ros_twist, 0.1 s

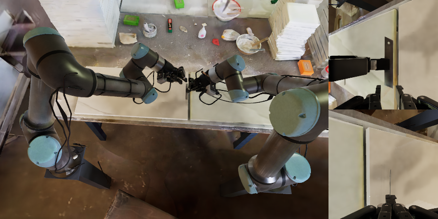R 398 -87 72, 0 60 -80, 0 80 60, 2. L 443 -55 92, 0 -70 -71, 0 71 -70, 28. Camera -198 11 1064, 43 2 -90, 6 -100 1

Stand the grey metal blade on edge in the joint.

right_twist: {linear: {x: -0.041, y: -0.010, z: -0.019}, angular: {x: -0.59, y: 0.00, z: 0.00}}
right_gripper: {position: 0.000}
left_twist: {linear: {x: 0.000, y: 0.048, z: 0.002}, angular: {x: 0.00, y: 0.00, z: 0.00}}
left_gripper: {position: 0.028}
